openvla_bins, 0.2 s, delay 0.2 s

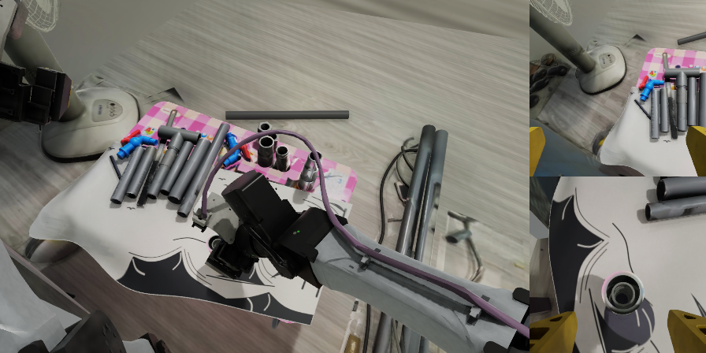R -72 116 612, -56 18 81, 43 -77 47, 60. L -326 -130 439, -16 -33 93, 94 24 25, 94. Camera 701, 0 -56 -83

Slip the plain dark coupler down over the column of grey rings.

130 128 126 128 128 128 163 128 128 128 128 128 128 255
